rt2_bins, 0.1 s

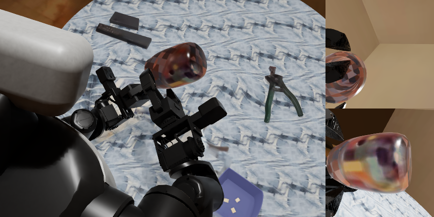R 415 -22 246, 76 61 -21, 20 -53 -83, 92. L 463 -38 234, 56 -56 61, -65 15 74, 19. Camera -34 -266 967, 44 23 -87, 45 -89 0

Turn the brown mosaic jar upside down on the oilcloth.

0 129 130 128 128 128 128 0 128 128 128 128 128 128 255
